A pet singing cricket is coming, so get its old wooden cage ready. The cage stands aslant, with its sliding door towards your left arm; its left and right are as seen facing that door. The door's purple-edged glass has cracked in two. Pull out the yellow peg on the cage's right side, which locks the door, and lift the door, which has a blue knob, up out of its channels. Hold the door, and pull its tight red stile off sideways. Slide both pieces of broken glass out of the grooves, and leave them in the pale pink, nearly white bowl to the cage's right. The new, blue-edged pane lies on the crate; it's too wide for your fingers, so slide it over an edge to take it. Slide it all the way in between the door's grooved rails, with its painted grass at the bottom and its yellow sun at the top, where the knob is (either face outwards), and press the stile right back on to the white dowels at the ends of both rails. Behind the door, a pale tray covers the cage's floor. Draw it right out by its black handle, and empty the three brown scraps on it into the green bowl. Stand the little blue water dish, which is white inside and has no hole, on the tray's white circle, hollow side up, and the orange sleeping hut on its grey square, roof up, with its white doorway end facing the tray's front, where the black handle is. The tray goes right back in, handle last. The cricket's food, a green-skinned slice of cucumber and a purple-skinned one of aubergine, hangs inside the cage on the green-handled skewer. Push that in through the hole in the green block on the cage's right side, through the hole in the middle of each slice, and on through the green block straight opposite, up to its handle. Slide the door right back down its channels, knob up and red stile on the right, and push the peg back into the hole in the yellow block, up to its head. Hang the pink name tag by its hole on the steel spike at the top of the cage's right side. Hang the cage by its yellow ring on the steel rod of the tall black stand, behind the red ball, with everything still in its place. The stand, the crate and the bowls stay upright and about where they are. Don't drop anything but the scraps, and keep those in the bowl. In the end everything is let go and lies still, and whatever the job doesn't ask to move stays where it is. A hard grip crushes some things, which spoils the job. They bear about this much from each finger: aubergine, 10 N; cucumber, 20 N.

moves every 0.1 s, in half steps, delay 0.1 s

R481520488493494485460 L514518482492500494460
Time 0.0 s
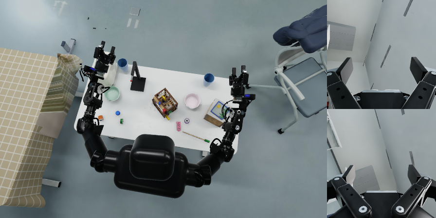C574 R604748381501466594521408467088e582781262 L424746415533465587462410478088e392772297

R460538478486490473460 L529534467485500489460
R443562464476484458462 L549558446478508485466
R429574457474480450482 L557568434475512479486
R428580453473480447493 L562576429472518478495
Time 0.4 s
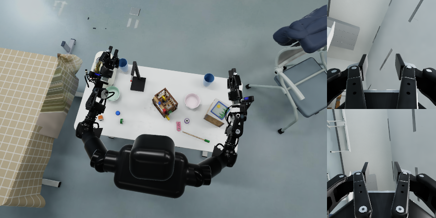C574 R591761374481485597492402483039e587780253 L435756404534475590449414495043e389778290

R423582452473480447500 L564574428470522476500
R425578451478480448500 L562574429470524476500
R423580452480478449500 L562572429470526476500
R423578452480478449500 L562574429468526477500
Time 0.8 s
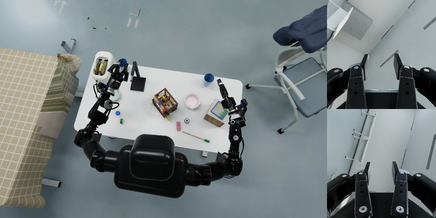C574 R577775365467508594461408494039e592778244 L446769391546486588438424520042e387783281

R423578452482478449500 L562572429468526477500
R423576450485476452500 L562572429466526477500
R423578450487476454500 L562574429464524477500
R425578451489476453500 L562572429461522480500
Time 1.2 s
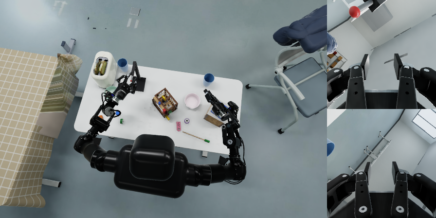C574 R562791355460531586431428494039e594774239 L459782377560497580433444548042e386786274

R423578452492476455500 L562574429457520483500
R423576450494474456500 L562572429454518486500
R421574450495474458500 L563572426452516488500
R423574450497474462500 L563568426450510495500
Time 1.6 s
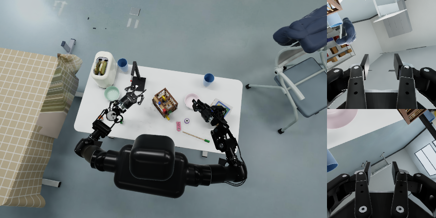C574 R545810344459551576411458481039e594774239 L472799360571519568436475573042e388790271

R419572451500472465500 L563570426447506502500
R419572453501472467500 L562562430449504512500
R418570453501470469500 L561556435451504519500
R417572451504470470500 L550534452465504518500
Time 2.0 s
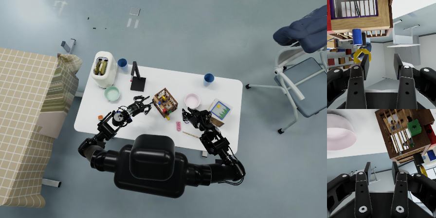C574 R532823336459560569409479465039e592778241 L482812348568547556439496579042e391790274

R417572451506470474500 L538520467477504516500e486440589
R420568455507472478500 L510510491493502514500
R427566457506474480500 L499496506504502507500
R445552467505480487500 Le488476517
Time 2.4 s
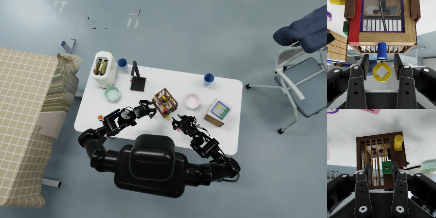C574 R516838326457564564416498446039e588783244 L487814344566557549440500580042e392785285

R462536476505486493500 Le484472520
R481518488502492498500 L497500505
R493506495e503494512 L498500502
Re505494511
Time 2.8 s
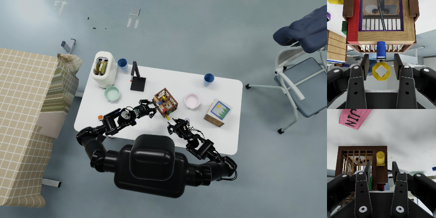C574 R511842323455565561420501440039e586785245 L487814344566557549440500580042e390782287

hold
hold
hold
hold
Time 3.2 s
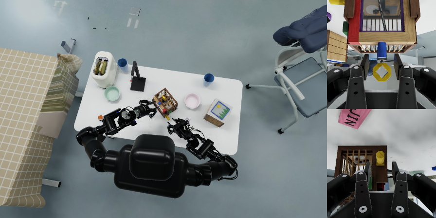C574 R511843323455565562420501440039e586784246 L487815344566557549440500580042e391782287

hold
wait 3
R491514514 L515510511
R482528529 L530520522
R478528528 L535522519
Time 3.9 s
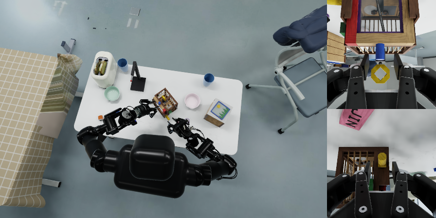C574 R510846326455565562420501441039e585785248 L490817346565558549440500580042e392782289

R479522523e484504537 L530518516e517486531
R485514516e491496533 L519512510e507476531
R492508510 L509506510
R495504503500500498481 L503502505500498500478
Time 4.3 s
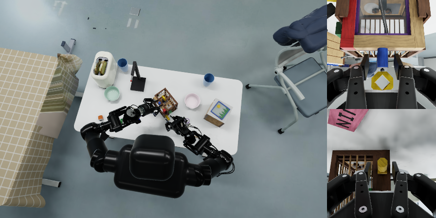C574 R507849330456565562420501441035e582786253 L494820349565557549440500580038e395780293

R496500501500500500481 L504500499500500498478
R496498501500500500476 L503500497500500498473e495478515
R498500498500500500485e505490513 L500502498500500500484e494474518
R498500498500500500492e505490513 L498500500503502503490
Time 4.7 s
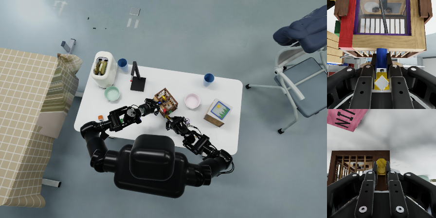C574 R507849330456565562419501441015e582786254 L494820349566557549440501580017e395779295

R498500498500498500492 L498500500500500502490
R500500498500500500492 L500500500500500500491
hold
hold
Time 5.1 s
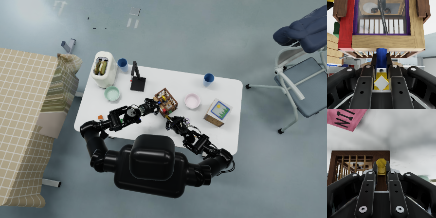C574 R507849330456565562420502441015e582785255 L494820349565557550440500580017e395778295

hold
hold
hold
hold
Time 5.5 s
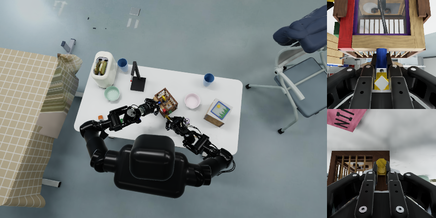C574 R507849330456565562419502441015e583785254 L494820349566557549440500580017e395777296

R509500486
R520500473
R527500465
R527500465
R535492476500504500490 Le497482513
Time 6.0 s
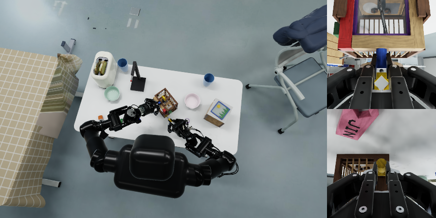C574 R513849323456565562419502441015e588781250 L494820349566557549440500580017e395776296

R545486483498508500490e531468483 Le497478515
R576480501498516502490e536458477 L500470500
R601476512500522500490 L500442500
R616486515500526500490 L505416503
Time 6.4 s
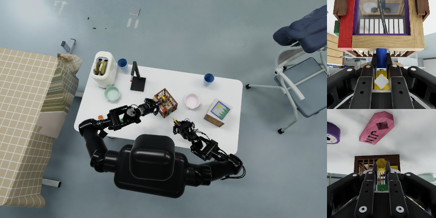C574 R526845323462565566414500450015e593775245 L493815349565558549440500580017e394773298

R620496514500528500490 L505408503
R622516513499526496490 L501406504e488430529
R618526512501524496490 L497406507e486418530
R588534509501518496490 L476400522502500498490
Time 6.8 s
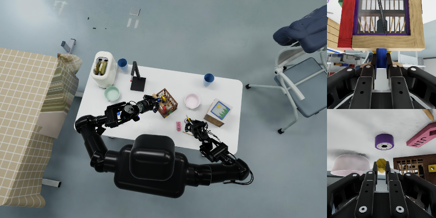C574 R549846326475565572406501466015e597770240 L493798349565558548440501580017e392763301

R561538505499512496490 L459396534499500496490
R527540502 L453392546499498494490
R510544500 L459390553496496493490e477408497
R502534498 L498398562492496492490e512410518
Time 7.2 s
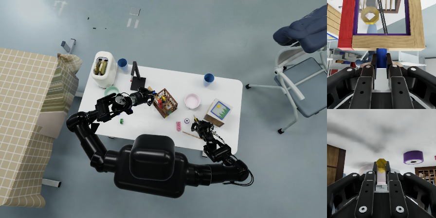C574 R557854327480565573404502471015e596771239 L485779355568558545441507581017e389750303

R502522498 L529402573494496491490
R500510500500500500520 L575444559493498489490
R500506498500500500520 L600484545492498492490
R500502498500500500515 L610526522490502494490e589484541
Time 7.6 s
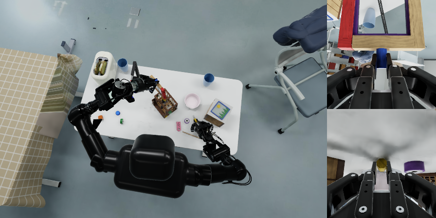C574 R557857327480565573404502471032e595774240 L500769367571557542441516579017e401740310

L604538513494500493490e583484530
L574532510
L553522506
L525508509
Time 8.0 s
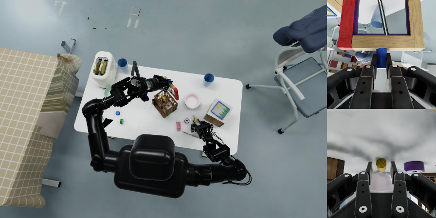C574 R557857327480565573404502471034e595774240 L513775368572557540441519579017e412740315

L508498506e508484500
L497494507e500482500
L497490507
L498492509
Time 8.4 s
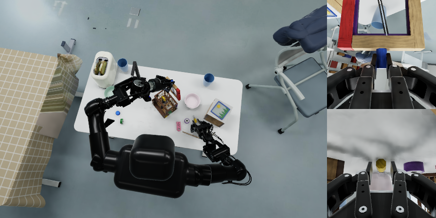C574 R557857327480565573404502471034e595774240 L514776368572557540441519579017e414739315

L499492506
L499494504
L499496504
hold
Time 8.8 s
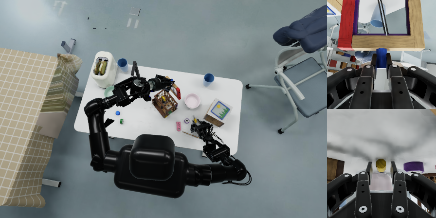C574 R557857327480565573404502471034e595773240 L514775369572556541441519578017e414739315

hold
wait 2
R500474500
R500448500
R495430507
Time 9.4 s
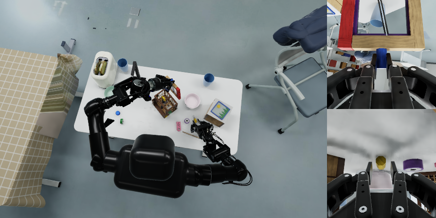C574 R557853326480566573404502472034e596771239 L514775369572556541441519578017e414739315

R491424512504496501500
R471412527507490503500
R455404537507486503500
R445394545509482504500
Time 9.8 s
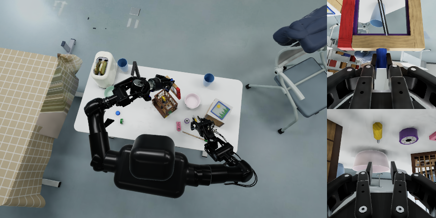C574 R552836331475564573406502466034e599764240 L514775369572556541441519578017e414739315

R445396545509482504500
R445394545509482502500
R443394546509482502500
R443392546509482504500
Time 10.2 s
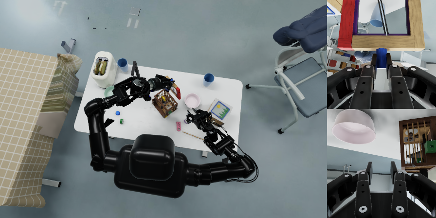C574 R541816339465560572411501455034e600759246 L514775369572556541441519578017e414739315

R443394546509482504500
R444396543509482504500
R448400543509482504500
R460424534507488503500
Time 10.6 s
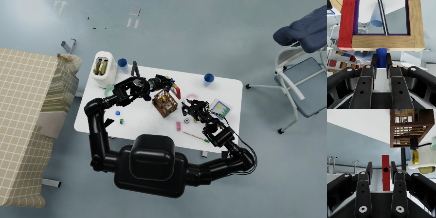C574 R530797347454556569417501444034e599757254 L514775369572556541441519578017e414739315

R471444525504492501500
R484472512
R495486505
hold
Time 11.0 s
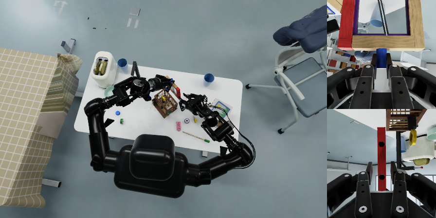C574 R527790351452554568419502441034e597756260 L514775369572556541441519578017e414739315

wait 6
R489510515502498500500
R480520529
R476522528
R479516523
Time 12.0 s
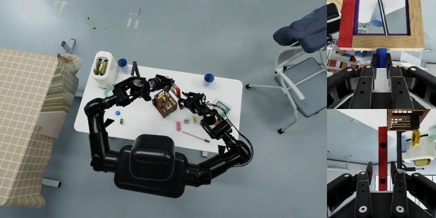C574 R524793355451554569420503441034e595757263 L514775369572556541441519578017e414739315

R485510514
R492508508
R497504505502500500486
R498502502502500500486
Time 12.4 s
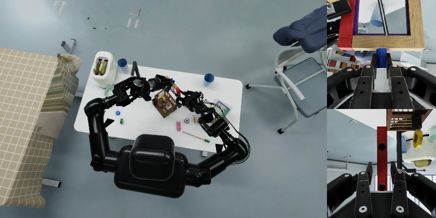C574 R523794357451554569420503441025e594759266 L514775369572556541441519578017e414739315

R498502498500500500478
R498502498500500498486
R500502498500500498491
R498502498500500500491
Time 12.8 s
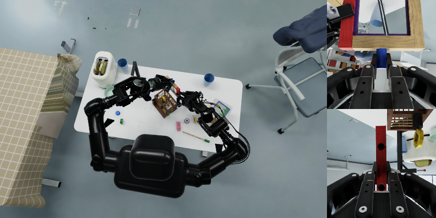C574 R522794357451554569420503441016e593759266 L514775369572556541441519578017e414739315

R498502498500500500491
hold
R508500488
R515496478
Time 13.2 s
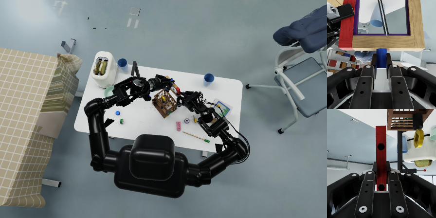C574 R523794356451553569420503441016e595758264 L515775369572556540441519579017e414739315

R520496473
R520496473 L495500505
R519504475
R518508480502500502490
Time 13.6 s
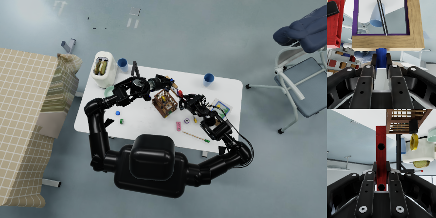C574 R527794351451554569420503441016e597758259 L514775369572556541441518578017e414739315

R520544481505500505490
R522574481508502506490
R527606473504504507490
R529612473506502509490
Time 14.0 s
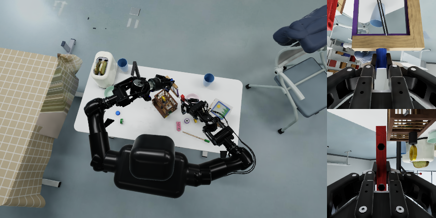C574 R530806348449547572419504441016e598762252 L514775369572556541441518578017e414739315

R529618473506502509490
R529618473506502509490
R523606476504502507490
R522598481503504505490
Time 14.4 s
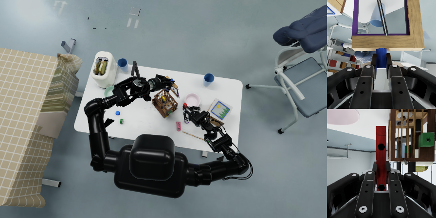C574 R536830342447539575419502442016e595772247 L514775369572556541441518578017e414739315

R512572489
R505558495
R500526502
R502510500
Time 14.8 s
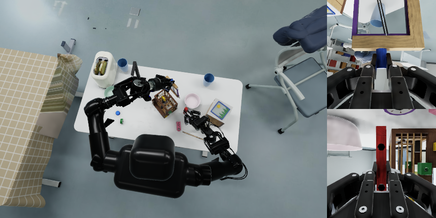C574 R537840341447538576418502443016e592777247 L514775369572556541441519578017e414739315

hold
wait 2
R502512502
R500522502500500502490
R498520502
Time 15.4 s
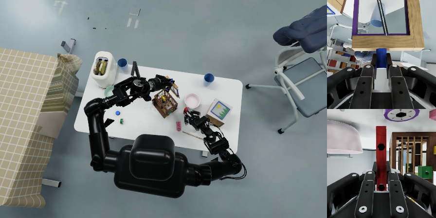C574 R537842341447538576418501443016e590778248 L514775369572556541441519578017e414739315

R500514500
R500506502500500502525
R500502500500500500525
R500500500500500500518
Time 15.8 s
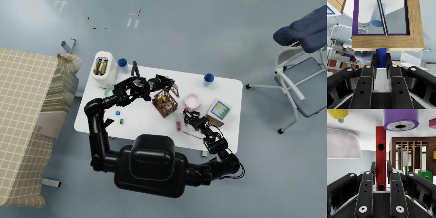C574 R537843341447537576418501442038e589780248 L514775369572556541441519578017e414739315

hold
hold
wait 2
R514490482
R528480463
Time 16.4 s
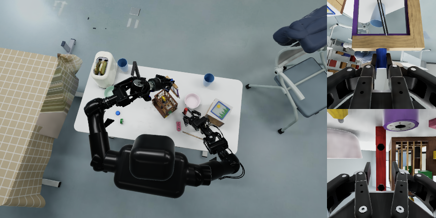C574 R538843340447537576418501442039e591778246 L514775369572556541441519578017e414739315

R528456461502502502489
R521436466505502503489
R507408484507502505493
R496392499510502506500
